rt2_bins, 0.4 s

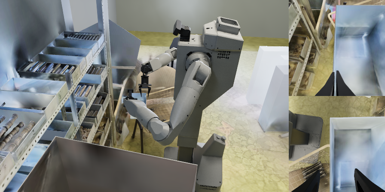R 363 -56 454, -5 42 -90, 99 14 1, 49. L 459 22 426, 12 -77 -63, -99 -14 -1, 3. Camera 140 1575 1577, 11 -82 -56, -99 -14 0

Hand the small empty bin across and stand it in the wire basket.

0 124 128 108 128 128 128 118 128 128 128 128 128 128 255
